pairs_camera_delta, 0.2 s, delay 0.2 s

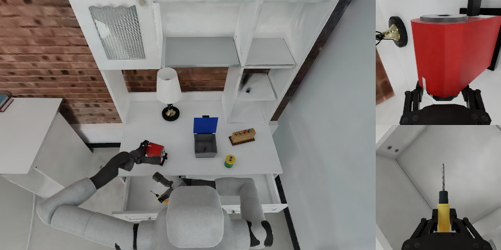R -156 429 1223, -47 46 76, 57 -50 65, 20. L -245 133 1226, 21 -18 96, -23 95 22, 61. Camera 1195, 1 -57 -82

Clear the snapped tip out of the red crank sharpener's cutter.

R: position x=-3 y=+5 z=+12 rotation rx=+0.6 ry=+0.0 rz=+0.0 grip=-20 | L: position x=-2 y=+4 z=-10 rotation rx=-0.1 ry=+0.0 rz=+0.1 grip=+5
